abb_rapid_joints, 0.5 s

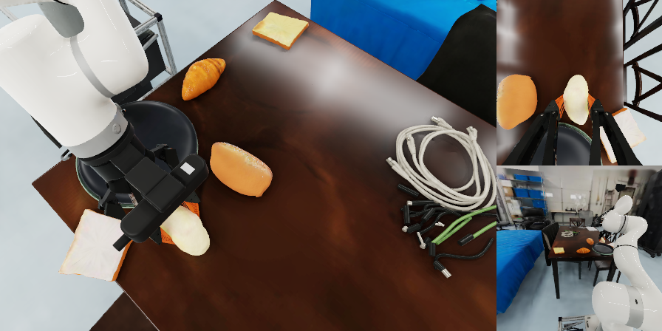R joints -18 -59 -123 13 -42 -29, 875 -237 36, 42 3 -91, 6 -100 0, 56. Camera 1087 -282 633, -31 33 -89, 74 68 0
MoveAbsJ [-18.5,-58.8,-123.3,13.2,-42.5,-29.0], vmax, fine, tool0;
g_MoveTo 55.6;

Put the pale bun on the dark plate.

MoveAbsJ [-19.9,-51.3,-115.1,15.3,-43.3,-34.6], vmax, fine, tool0;
g_MoveTo 15.2;
